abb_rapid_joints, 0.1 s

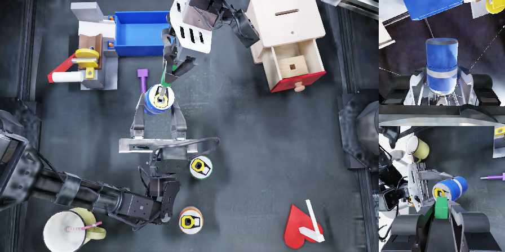R joints -25 21 -22 38 84 156, 78 36 246, -52 34 -78, 84 6 -53, 17. L joints -23 36 9 77 108 -116, 50 63 173, 100 -3 8, 0 94 33, 51. Camera -108 3 744, 18 0 -98, -2 -100 0
T_ROB_R: MoveAbsJ [-24.7,20.8,-22.0,38.5,84.4,156.3], vmax, fine, tool0;
T_ROB_R: g_MoveTo 17.3;
T_ROB_L: MoveAbsJ [-22.5,35.8,8.5,77.2,107.9,-116.4], vmax, fine, tool0;
T_ROB_L: g_MoveTo 51.0;

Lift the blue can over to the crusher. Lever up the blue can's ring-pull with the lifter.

T_ROB_R: MoveAbsJ [-24.8,21.8,-22.1,38.9,84.4,155.2], vmax, fine, tool0;
T_ROB_R: g_MoveTo 0.0;
T_ROB_L: MoveAbsJ [-22.6,35.8,8.5,77.1,107.9,-116.3], vmax, fine, tool0;
T_ROB_L: g_MoveTo 10.1;
